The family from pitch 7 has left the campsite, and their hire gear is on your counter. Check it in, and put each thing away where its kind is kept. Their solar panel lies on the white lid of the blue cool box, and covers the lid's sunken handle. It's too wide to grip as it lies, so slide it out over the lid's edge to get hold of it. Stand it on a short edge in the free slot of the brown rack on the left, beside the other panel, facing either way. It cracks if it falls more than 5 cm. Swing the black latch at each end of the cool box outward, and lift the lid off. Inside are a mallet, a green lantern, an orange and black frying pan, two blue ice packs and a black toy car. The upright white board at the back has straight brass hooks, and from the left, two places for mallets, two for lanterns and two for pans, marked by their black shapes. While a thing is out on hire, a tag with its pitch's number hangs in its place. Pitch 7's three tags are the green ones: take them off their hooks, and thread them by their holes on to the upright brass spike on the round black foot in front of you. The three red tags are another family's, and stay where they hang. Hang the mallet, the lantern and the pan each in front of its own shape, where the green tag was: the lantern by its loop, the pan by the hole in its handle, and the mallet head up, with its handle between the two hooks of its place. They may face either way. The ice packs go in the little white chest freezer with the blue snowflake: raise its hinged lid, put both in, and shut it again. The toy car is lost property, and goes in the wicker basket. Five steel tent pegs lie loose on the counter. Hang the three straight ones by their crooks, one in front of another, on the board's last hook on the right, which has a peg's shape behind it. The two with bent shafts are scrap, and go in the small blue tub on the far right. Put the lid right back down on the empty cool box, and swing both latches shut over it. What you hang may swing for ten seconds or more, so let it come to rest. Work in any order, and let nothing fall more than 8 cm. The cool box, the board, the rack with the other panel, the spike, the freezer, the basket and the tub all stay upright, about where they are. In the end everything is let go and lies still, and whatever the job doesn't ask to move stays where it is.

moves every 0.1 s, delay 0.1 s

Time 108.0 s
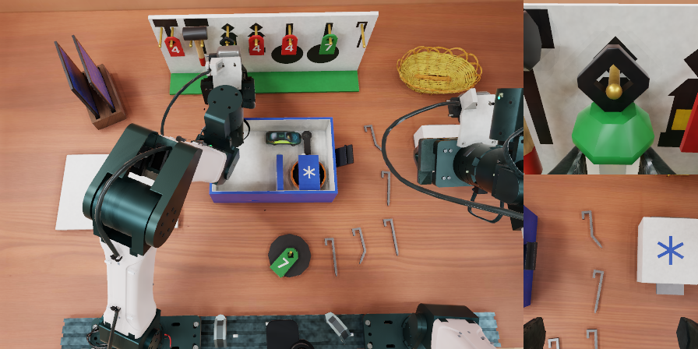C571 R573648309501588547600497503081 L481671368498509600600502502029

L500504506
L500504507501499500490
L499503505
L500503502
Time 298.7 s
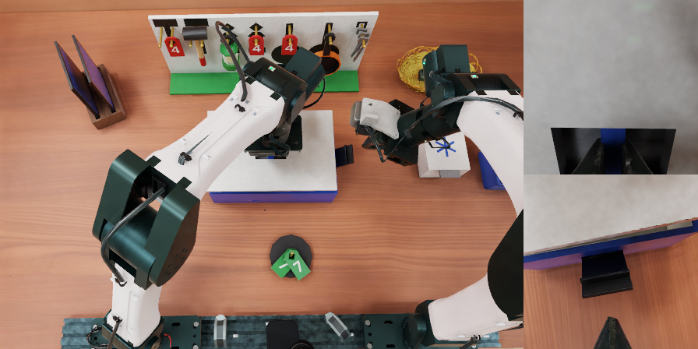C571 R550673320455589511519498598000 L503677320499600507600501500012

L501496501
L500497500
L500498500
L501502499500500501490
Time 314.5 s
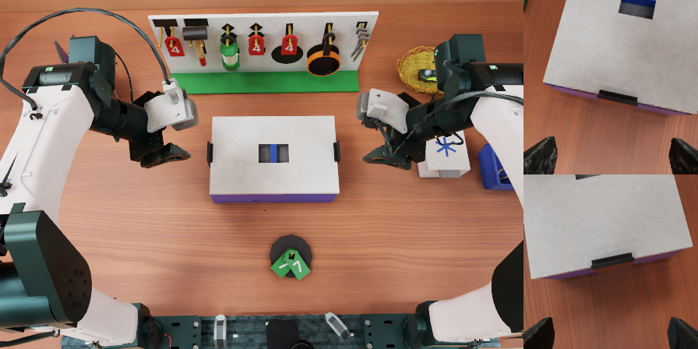C571 R549662318451586510521500598075 L464661322558581510518499402074

R534489503502501493517 L460497499500500512517
R530497503501501494508 L466505498499500512508
R525504502501501494500 L471513497498499511500
R521508501500501494500 L473518496496499511500
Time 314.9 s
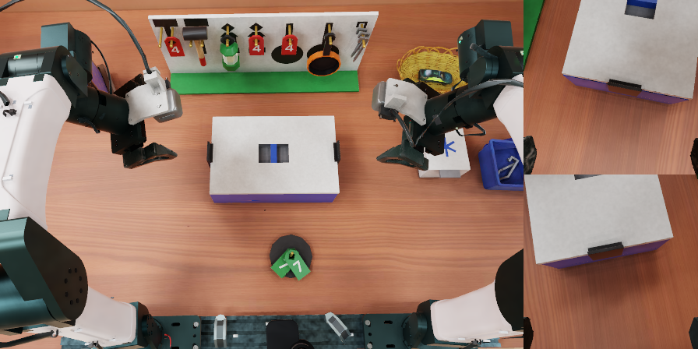C571 R553656319451586512521498598095 L460655322558581512518502402095

R520510500499502494500 L473519495496499511500
R520510500498502494500 L474519495496498511500
R520510500498502494500 L474519495496498511500
R517510500498502494500 L477519495495499511500
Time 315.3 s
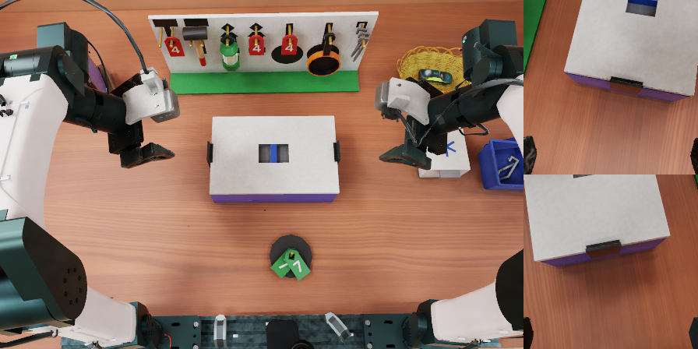C571 R555656319451586513521497598095 L458654322557581513518503402095

R512509500499501495500 L482518495495499510500
R508508500498500496500 L487516495495500508500
R505507499498500497500 L491514496496500506500
R502505500 L494511496496500504500
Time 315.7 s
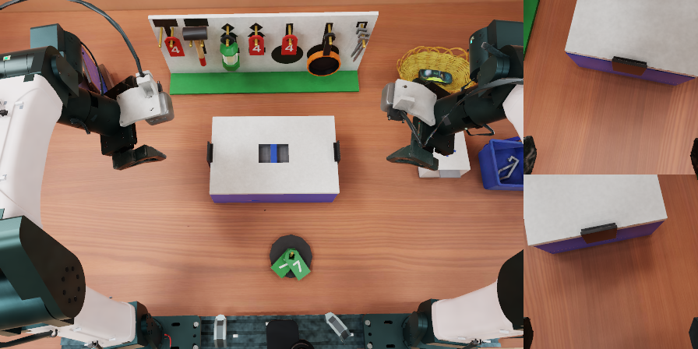C571 R558657319455588513521496598095 L455656322552585512518503402095

R501504500 L496508497497499502500
R500503500 L498504498
hold
hold
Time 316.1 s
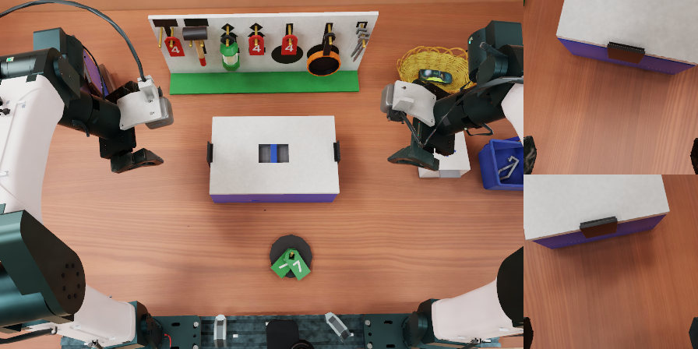C571 R559658319456589512521497598095 L453659321549586510518501402095

hold
hold
hold
hold
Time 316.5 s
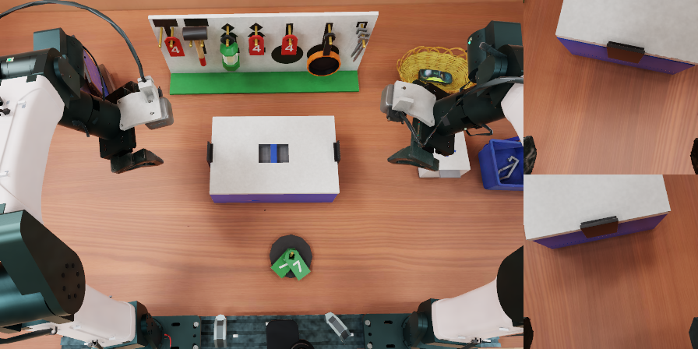C571 R559658319456589512521497598095 L453659321549586510518500402095

hold
hold
hold
hold
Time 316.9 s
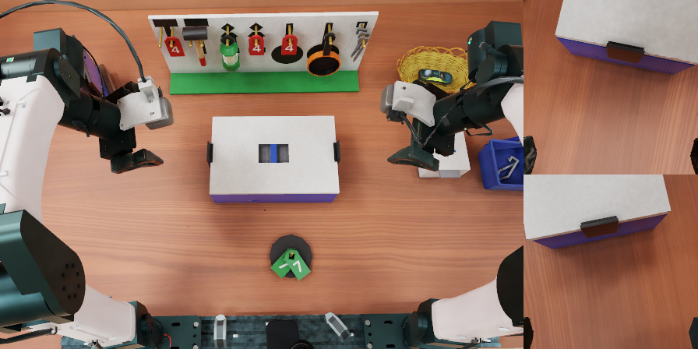C571 R559658319456589512521497598095 L453659321549586510518500402095

hold
hold
hold
hold
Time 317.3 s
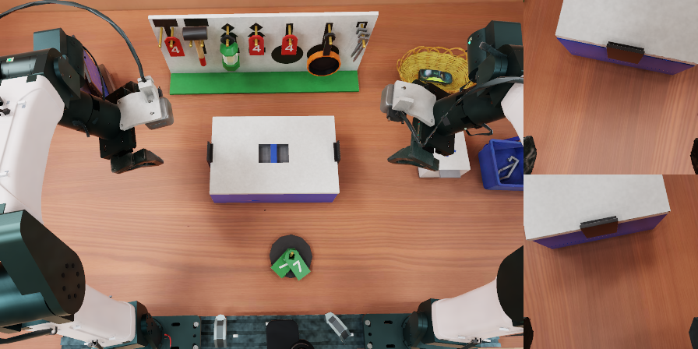C571 R559658319456589512521497598095 L453659321550586510518500402095

done
